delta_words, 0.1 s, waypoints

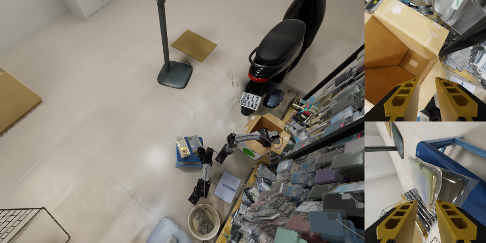R 154 1659 467, -41 61 68, 23 79 -57, 32. L 737 1495 478, 48 88 -5, -9 -1 -100, 28. Camera 1801, 0 91 42, 100 0 0

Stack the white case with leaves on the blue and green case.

R right 10 down 20 near 40 tipnear 5 cw 1 tipright 2 open 3 L right 1 up 1 tipaway 0 open 1
